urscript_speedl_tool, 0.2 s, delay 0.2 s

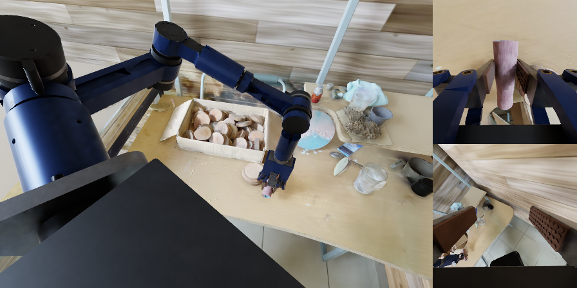R 623 240 -131, 52 64 56, 40 40 -82, 75. L 191 673 357, 0 100 1, -92 0 40, 31. Base. Head 42 50. Camera 720, 0 77 64, 100 0 0

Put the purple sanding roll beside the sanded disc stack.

speedl(in_tool([0.000, 0.000, 0.000, 0.00, 0.00, 0.00]), a=5) # right
rq_move(0) # right
speedl(in_tool([-0.021, -0.102, 0.034, 0.00, 0.00, -0.15]), a=5) # left
rq_move(203) # left
set_base([0.000, 0.000, 0.01])
set_head([0.00, 0.00])
